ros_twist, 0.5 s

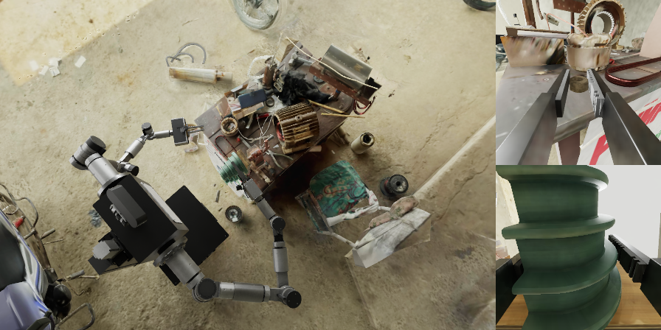R 419 -75 479, 11 99 8, -2 -8 100, 60. L 489 315 46, 85 -52 -7, -53 -85 -1, 18. Camera 260 -331 1746, 16 17 -97, 73 -68 0

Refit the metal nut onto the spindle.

right_twist: {linear: {x: 0.000, y: 0.000, z: 0.000}, angular: {x: 0.00, y: 0.00, z: -0.01}}
right_gripper: {position: 0.019}
left_twist: {linear: {x: -0.007, y: 0.004, z: 0.005}, angular: {x: 0.00, y: 0.00, z: 0.00}}
left_gripper: {position: 0.000}
